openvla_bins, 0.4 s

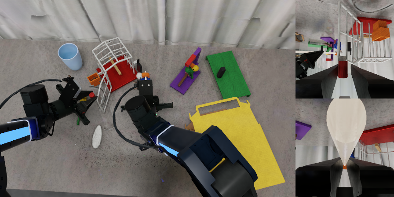R -4 -11 829, -2 -52 86, -100 5 1, 5. L -187 -8 780, 68 -35 64, -65 -70 31, 24. Camera 873, -2 -39 -92

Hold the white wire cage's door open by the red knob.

145 134 125 129 150 178 0 128 128 128 128 128 128 72
